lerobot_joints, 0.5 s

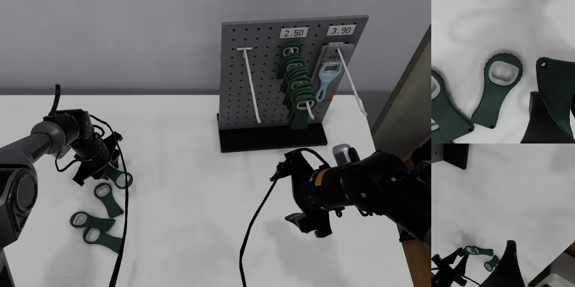R joints 33 79 -57 7 46 95, 267 -112 254, 29 32 -90, -86 -33 -39, 68. L joints -2 124 -81 -4 46 -55, 423 278 66, 7 -8 -99, 82 -56 11, 31. Camera 7 23 844, 53 -1 -84, -1 -100 1
{"right_j1.pos": 32.7, "right_j2.pos": 78.6, "right_j3.pos": -56.8, "right_j4.pos": 7.5, "right_j5.pos": 46.2, "right_j6.pos": 94.8, "right_grip.pos": 68, "left_j1.pos": -1.7, "left_j2.pos": 123.6, "left_j3.pos": -81.4, "left_j4.pos": -4.3, "left_j5.pos": 45.6, "left_j6.pos": -54.7, "left_grip.pos": 31}

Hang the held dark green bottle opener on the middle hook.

{"right_j1.pos": 31.9, "right_j2.pos": 84.7, "right_j3.pos": -54.7, "right_j4.pos": 20.9, "right_j5.pos": 41.3, "right_j6.pos": 109.7, "right_grip.pos": 68, "left_j1.pos": -20.9, "left_j2.pos": 114.3, "left_j3.pos": -67.9, "left_j4.pos": -14.3, "left_j5.pos": 33.1, "left_j6.pos": -83.1, "left_grip.pos": 17}
